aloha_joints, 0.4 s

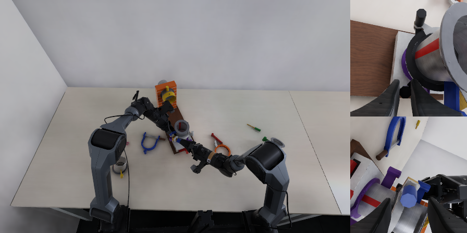R joints 30 112 -30 -18 -66 -109, 299 10 106, 57 79 -21, -19 38 90, 41. L joints -18 118 -84 -37 56 65, 390 79 95, 3 -52 -85, -86 -44 24, 12. Camera -117 41 929, 57 2 -82, 3 -100 0
[-0.321, 2.052, -1.459, -0.642, 0.979, 1.127, 0.12, 0.527, 1.951, -0.521, -0.316, -1.159, -1.894, 0.41]

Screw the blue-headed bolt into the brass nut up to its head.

[-0.321, 2.052, -1.459, -0.642, 0.979, 1.127, 0.00, 0.519, 1.965, -0.523, -0.331, -1.174, -1.899, 0.40]
